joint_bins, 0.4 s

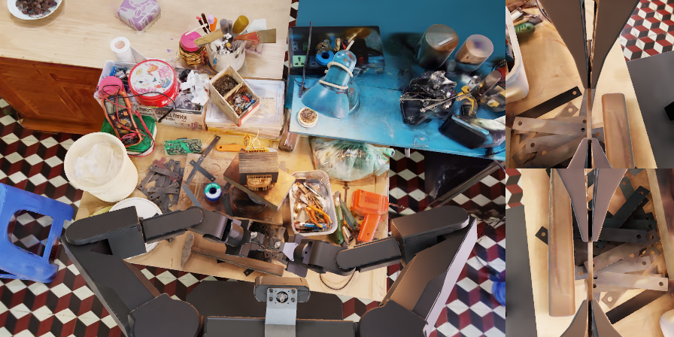R joints -61 38 112 -134 -50 -29 46, 224 -33 125, 14 52 -84, 96 -26 0, 2. L joints 49 -43 -84 111 47 -35 -27, 240 27 127, -21 -74 -64, -96 27 0, 2. Camera 49 50 1267, 35 0 -93, 3 -100 1

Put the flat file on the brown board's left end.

128 128 128 129 130 129 128 55 128 128 128 128 128 128 128 0
